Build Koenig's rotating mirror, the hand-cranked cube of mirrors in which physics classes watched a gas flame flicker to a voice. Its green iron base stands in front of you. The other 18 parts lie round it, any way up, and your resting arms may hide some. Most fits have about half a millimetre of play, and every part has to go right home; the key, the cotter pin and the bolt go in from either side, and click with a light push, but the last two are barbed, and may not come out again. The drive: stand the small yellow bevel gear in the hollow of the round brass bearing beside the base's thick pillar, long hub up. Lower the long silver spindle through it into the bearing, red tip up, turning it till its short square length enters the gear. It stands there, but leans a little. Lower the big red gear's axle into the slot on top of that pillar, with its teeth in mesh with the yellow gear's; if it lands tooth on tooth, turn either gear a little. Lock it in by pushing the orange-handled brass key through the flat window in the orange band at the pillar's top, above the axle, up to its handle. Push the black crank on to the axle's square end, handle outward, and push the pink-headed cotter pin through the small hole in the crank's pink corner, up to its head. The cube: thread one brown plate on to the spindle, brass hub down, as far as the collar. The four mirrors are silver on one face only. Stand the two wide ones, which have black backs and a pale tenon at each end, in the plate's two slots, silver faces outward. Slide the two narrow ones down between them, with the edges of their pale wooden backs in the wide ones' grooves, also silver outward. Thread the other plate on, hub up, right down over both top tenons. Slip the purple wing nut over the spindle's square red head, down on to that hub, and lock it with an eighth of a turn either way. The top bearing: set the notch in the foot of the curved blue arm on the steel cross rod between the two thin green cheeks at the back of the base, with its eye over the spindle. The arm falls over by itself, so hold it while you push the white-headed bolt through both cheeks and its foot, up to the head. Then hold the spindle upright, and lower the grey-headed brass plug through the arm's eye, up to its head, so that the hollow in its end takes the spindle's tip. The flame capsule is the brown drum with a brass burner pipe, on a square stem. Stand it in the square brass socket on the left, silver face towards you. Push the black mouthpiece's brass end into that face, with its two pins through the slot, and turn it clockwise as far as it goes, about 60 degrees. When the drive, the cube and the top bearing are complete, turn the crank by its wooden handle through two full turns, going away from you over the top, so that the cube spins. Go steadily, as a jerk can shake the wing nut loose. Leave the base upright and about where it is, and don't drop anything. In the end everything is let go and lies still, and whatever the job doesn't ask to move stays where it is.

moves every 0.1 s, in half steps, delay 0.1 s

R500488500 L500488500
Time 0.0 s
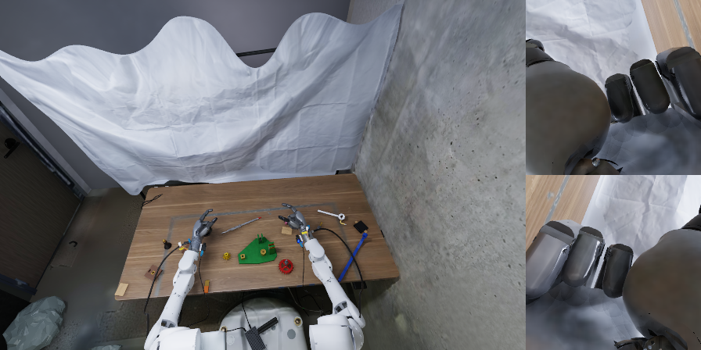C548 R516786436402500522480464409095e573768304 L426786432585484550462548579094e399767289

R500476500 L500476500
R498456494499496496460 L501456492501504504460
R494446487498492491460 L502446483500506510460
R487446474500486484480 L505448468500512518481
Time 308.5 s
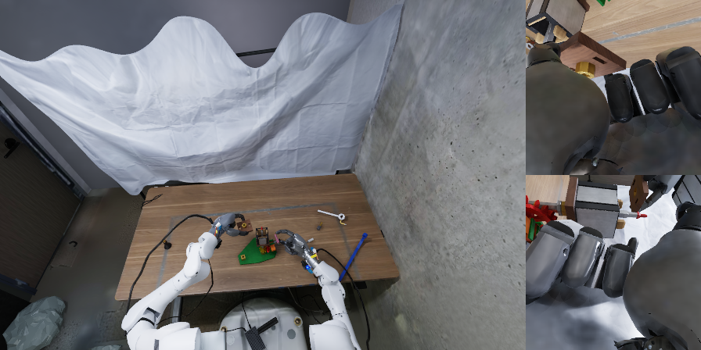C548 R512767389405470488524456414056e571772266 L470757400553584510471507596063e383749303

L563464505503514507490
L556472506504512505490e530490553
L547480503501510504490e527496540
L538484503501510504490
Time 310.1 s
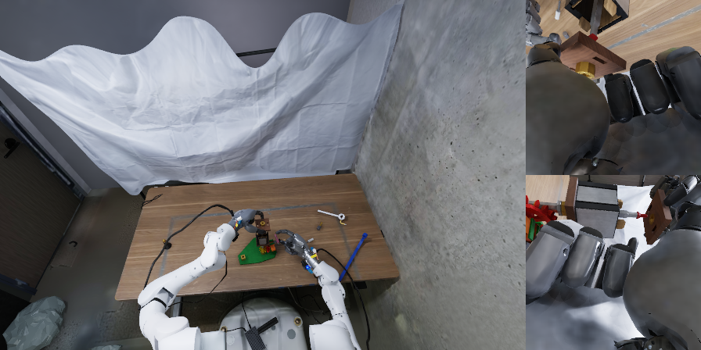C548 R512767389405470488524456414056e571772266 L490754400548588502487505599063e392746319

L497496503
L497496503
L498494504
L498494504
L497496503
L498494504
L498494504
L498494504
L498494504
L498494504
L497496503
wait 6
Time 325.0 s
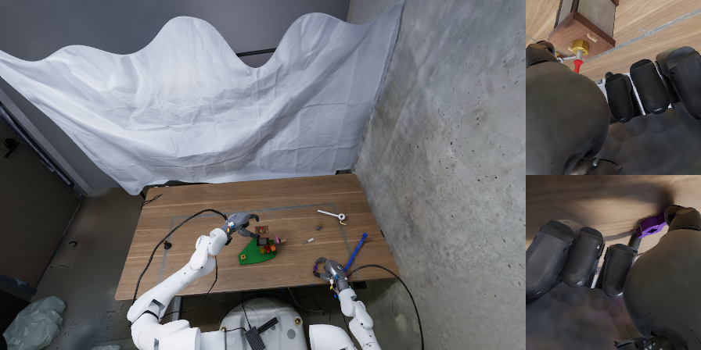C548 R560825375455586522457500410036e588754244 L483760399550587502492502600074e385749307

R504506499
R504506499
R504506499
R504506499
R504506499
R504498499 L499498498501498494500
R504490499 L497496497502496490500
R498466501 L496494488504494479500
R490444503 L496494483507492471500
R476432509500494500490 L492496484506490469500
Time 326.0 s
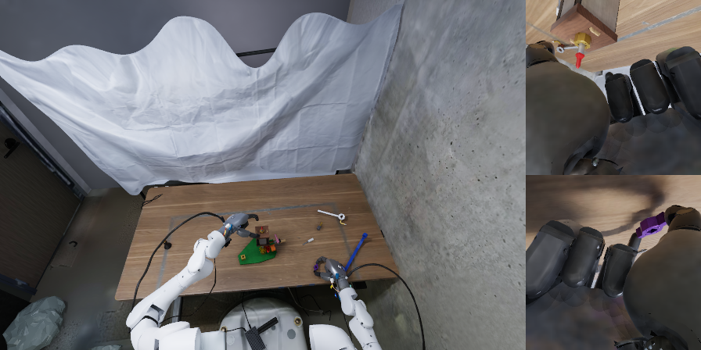C548 R560821375455587521457500410036e589753243 L483758398559581507489500599074e385752301

R468432511500492500490 L492500481504490471500
R469440512502492499490 L495498484505492475500
R463442515501492502490 L495500484504492476500
R457442514500490500490 L496496485504492476500
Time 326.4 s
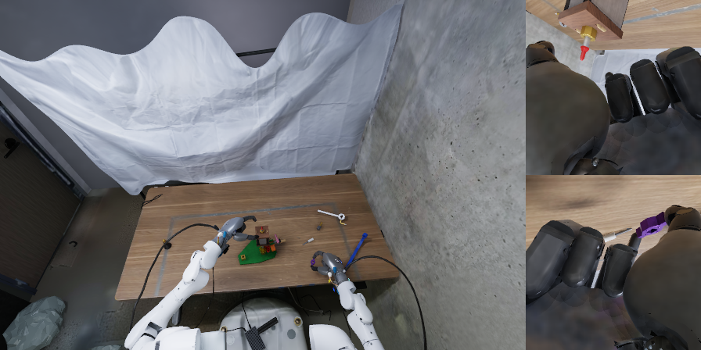C548 R555809377454587519461499408036e591751243 L481757396572568514482498598074e386758287

R454436519500488500490e522492524 L496496485504492476500
R454436522501488502490e523494528 L496496485505492475500
R454438522502488499490 L496498485504492473500
R452438521502490499490 L494502487503492475500
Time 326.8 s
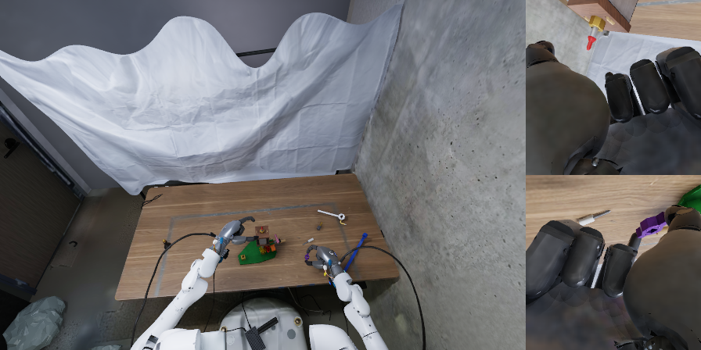C548 R546799380453587515467498406036e594751247 L481754394582554521477497597074e389762276

R448436522501490502490 L494500487504492476500
R445438521501488502490 L494498487505492475500
R448438522503488500490 L494500487504492473500
R448438522503488500490 L493502488504492473500
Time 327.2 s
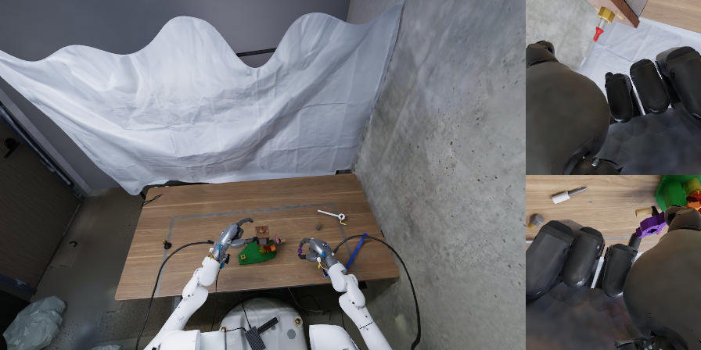C548 R537788384452587511473498404036e596752254 L480753391588538528471497596074e394765267

R445440521500488500490 L494500487505492475500
R446442523500486500490e520496566 L496500488504492476500
R445440524503486500490e520494569 L497500487504492476500
R446442523502488499490 L497500487504492476500
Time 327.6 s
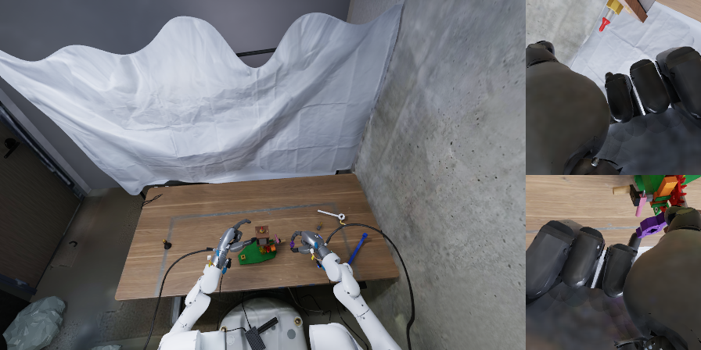C548 R527777388450586507481497402036e599752265 L479751389592521534465498594074e399767259

R444444523500488500490 L500502487502494477500
R442442524503486500490 L500504490502496483500
R442444524503486500490 L501504492501496489500
R444444523503486500490 L501502494500498490500
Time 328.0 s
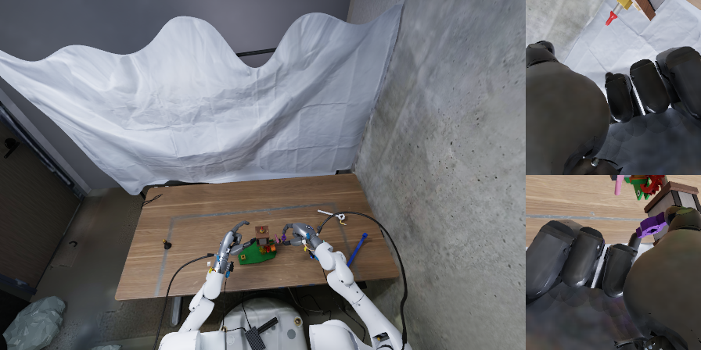C548 R516768392450586502489496401036e600752279 L478750388592508538462500592074e403769255

R442446524500486500490 L502502496501500494500
R441448525500486500490
R445448527503488500490
R467466516503492500490
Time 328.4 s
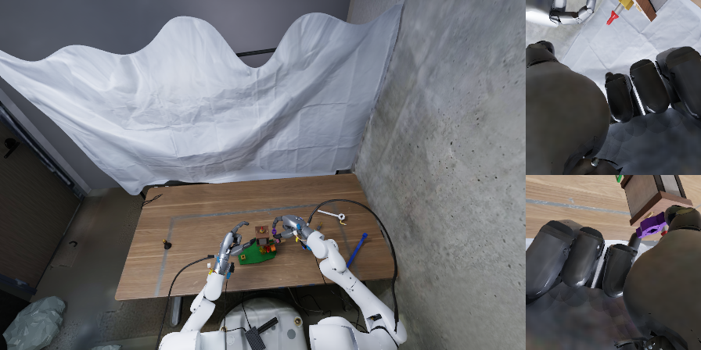C548 R505759396449586497498496400036e599751293 L478751387592505539461501592074e405769255

R469474515500494500490
R466480515500492500490
R461474516501492502490
R470478514500494500490e493486542
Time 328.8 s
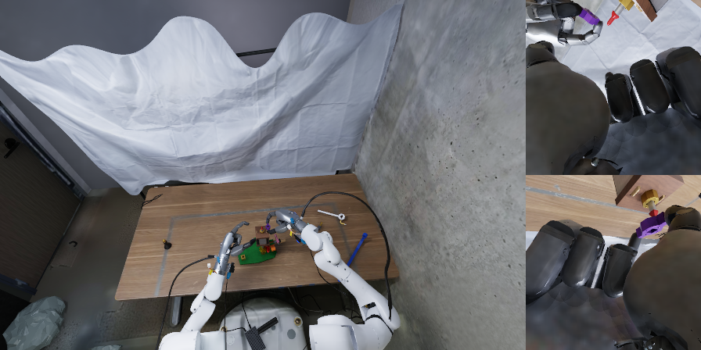C548 R498754399449586495503496400036e597750303 L478751387592505539461501592074e405769254

R478484510500494500490e497486534
R483492511
R486500509500496500490
R485502507
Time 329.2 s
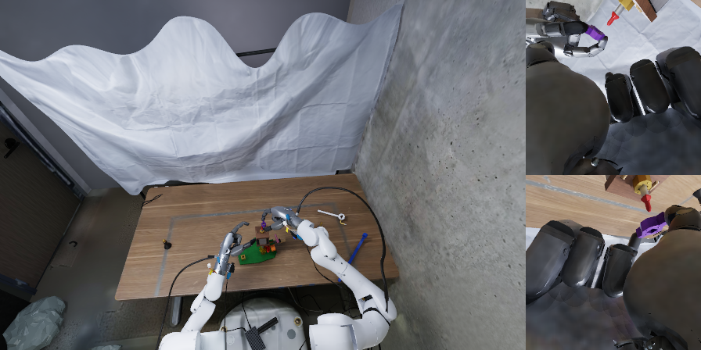C548 R494752400449586493507496400036e596748309 L478751387592505539461501592074e405769254

R487500506
R490500503500498500490
R496506501
R500512503
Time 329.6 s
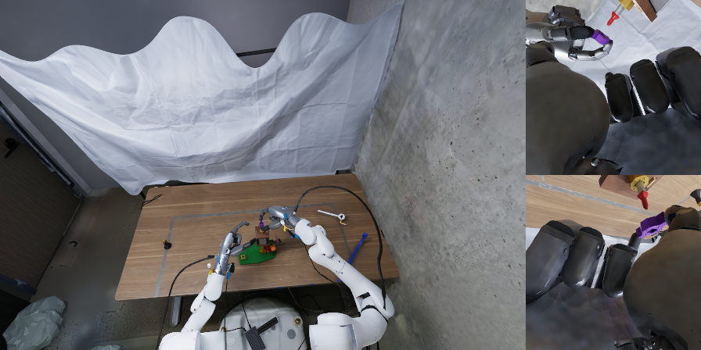C548 R491752401449586493508496400036e594748310 L478751387592505539461501592074e405769254

R501510502
R500506500
hold
hold
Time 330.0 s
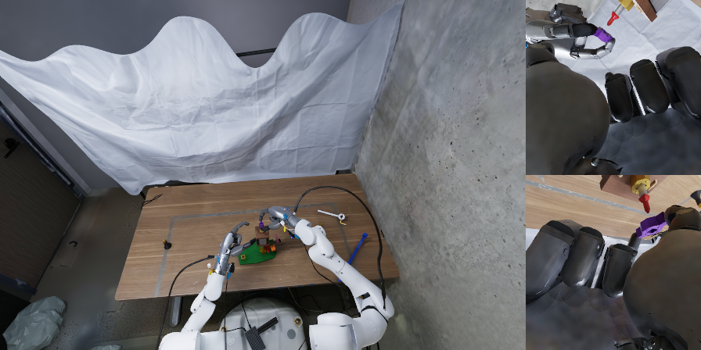C548 R491754401449586492508496400036e594749310 L478751387592505539461501592074e405769254

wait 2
R502504499
R503506497502502499490
R502510496502502496490
R501512494
R501512494
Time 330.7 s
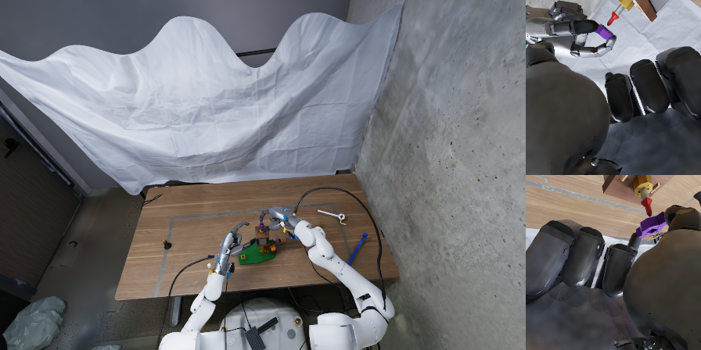C548 R492755401450587494507497400036e595749309 L478751387592505539461501592074e405769254

R500510497
R502510499
R502510499
R502514499
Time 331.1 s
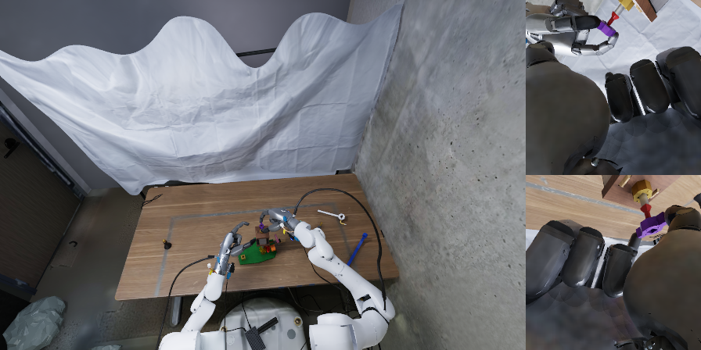C548 R491756400451587494507497400036e595749309 L478751387592505539461501592074e405769254

R502518499
R502514499
R502514499
R501514502
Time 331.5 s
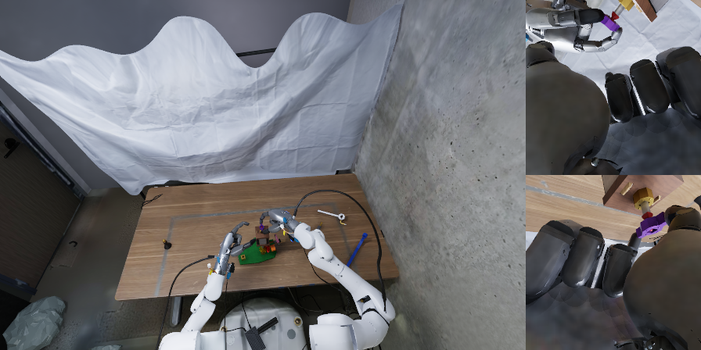C548 R491759400451587494507497400036e595750308 L478751387592505539461501592074e405769254

R502516499
R502516499
R502516499
R502514499
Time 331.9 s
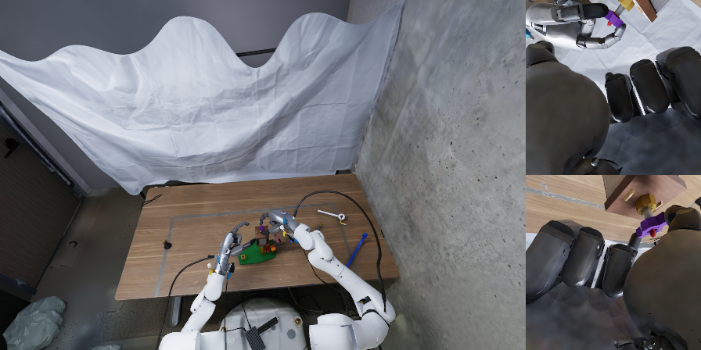C548 R491761400451587494507497400036e595750307 L478751387592505539461501592074e405769254

R502514499
R502514499
R502512499
R502508499
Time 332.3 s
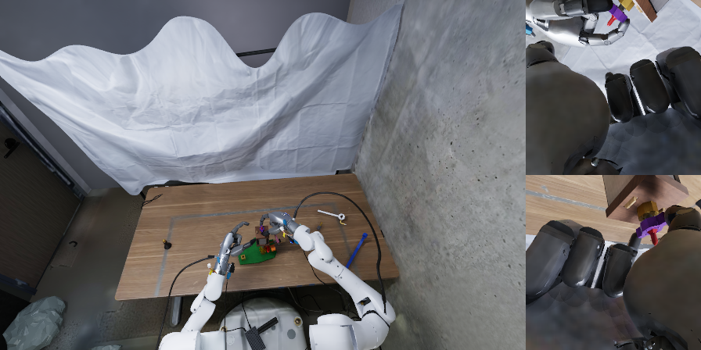C548 R492763400451587494507497400036e595751306 L478751387592505539461501592074e405769254

R500504500
R500504500
hold
hold
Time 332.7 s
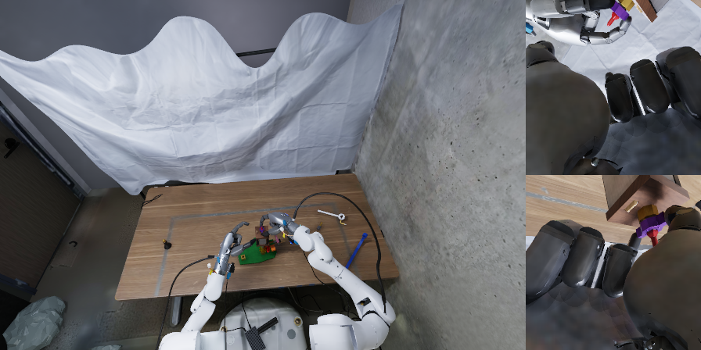C548 R491764400451587494507497400036e595751306 L478751387592505539461501592074e405769254

R503502500500494500490
R503502500500490500490
R504502502500480500490
R503502500500472500490
R507502505500468500490
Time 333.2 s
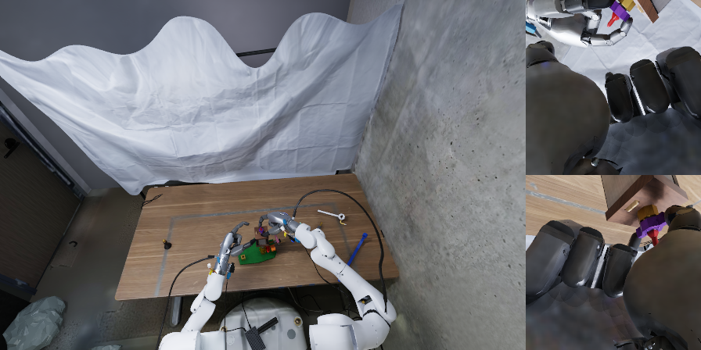C548 R491764399451586488519498402036e595749307 L478751387592505539461501592074e405769254

R508502506500464500490
R506502508500464500490
R506502511500464500490
R502502509500464500490
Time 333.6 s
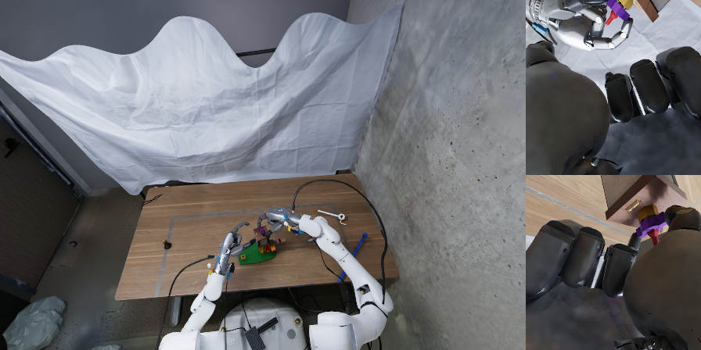C548 R491764399455586477544498410036e593746315 L478751387592505539461501592074e405769254

R502502509500464500490
R502502509500464500490
R500502510500464500490
R499502508500466500490
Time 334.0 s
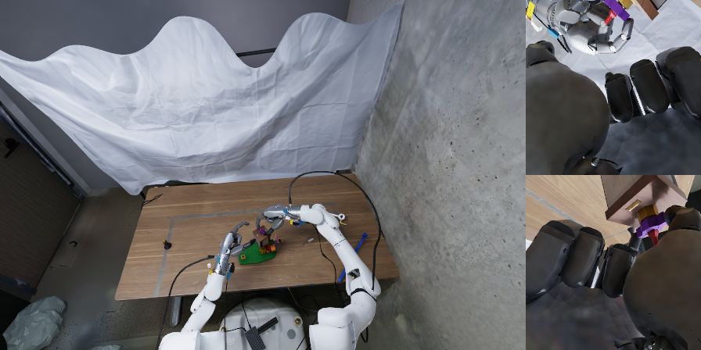C548 R491764399462586466566499425036e585744328 L478751387592505539461501592074e405769254

R499500508500468500490
R499500508500476500490
R498502507499484498490e470464542
R498500504499492498490e490474523
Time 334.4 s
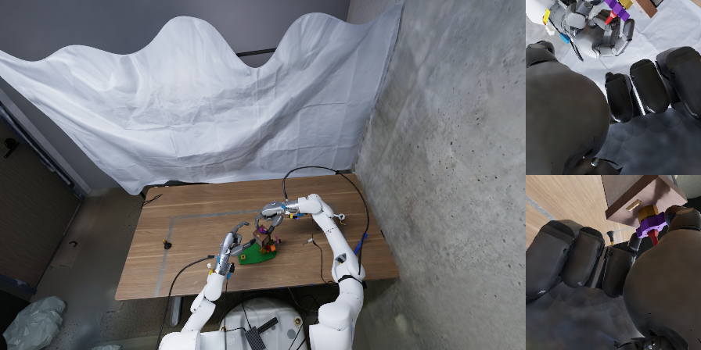C548 R491764400468585458579500439036e574739340 L478751387592505539461501592074e405769254

R503502503
hold
hold
hold
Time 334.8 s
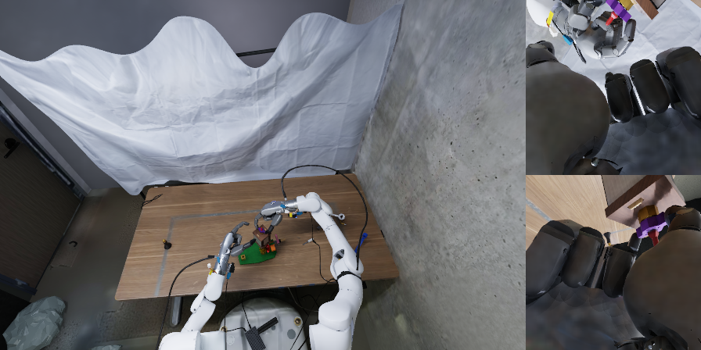C548 R491764400470585457581499441036e573737342 L478751387592505539461501592074e405769254

hold
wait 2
R500500500502494499490
R500500500500490500490
R497498503500480500490
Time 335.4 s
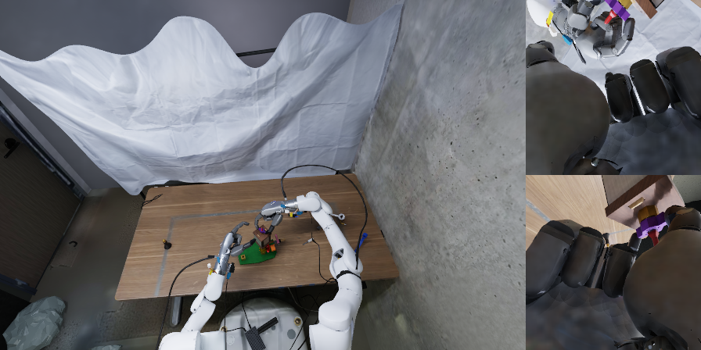C548 R491764400471586457582499443036e570735344 L478751387592505539461501592074e405769254

R497498505500472500490e387416574
R494498508500482500490e416428555
R504502515503496495490e457454530
R509500514505500493490
